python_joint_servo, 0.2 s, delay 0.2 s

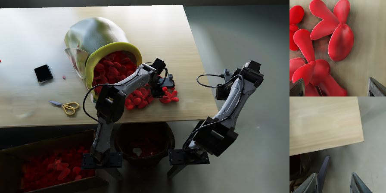R joints -40 77 86 -82 -10 -29, 219 -377 252, 33 -5 -94, -17 -98 0, 38. L joints -40 118 103 -53 12 45, 352 -102 125, 14 -37 -92, -99 -8 -12, 69. Camera -189 17 898, 55 -3 -83, -4 -100 0
right.servo_j([-0.699, 1.335, 1.495, -1.432, -0.171, -0.501])
right.gripper.move(0.038)
left.servo_j([-0.690, 2.068, 1.791, -0.931, 0.203, 0.786])
left.gripper.move(0.069)

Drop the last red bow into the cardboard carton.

left.servo_j([-0.718, 2.158, 1.920, -0.954, 0.208, 0.808])
left.gripper.move(0.068)
